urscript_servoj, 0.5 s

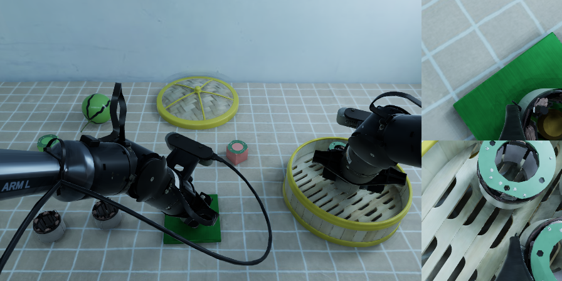R joints 15 108 -67 -32 37 63, 421 -245 55, 45 -20 -87, -39 -92 1, 46. L joints -35 109 -64 -1 22 1, 365 49 40, 39 -27 -88, -57 -82 0, 46. Camera 11 20 514, 75 -1 -67, -1 -100 1
servoj([0.2694, 1.8832, -1.1755, -0.5611, 0.6389, 1.1026]) # right
rq_move(135) # right
servoj([-0.6186, 1.8943, -1.1254, -0.0150, 0.3857, 0.0112]) # left
rq_move(135) # left

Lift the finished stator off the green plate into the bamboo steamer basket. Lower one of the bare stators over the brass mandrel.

servoj([0.2682, 1.8924, -1.1720, -0.5585, 0.6371, 1.1012]) # right
rq_move(163) # right
servoj([-0.6186, 1.8945, -1.1250, -0.0155, 0.3848, 0.0114]) # left
rq_move(164) # left
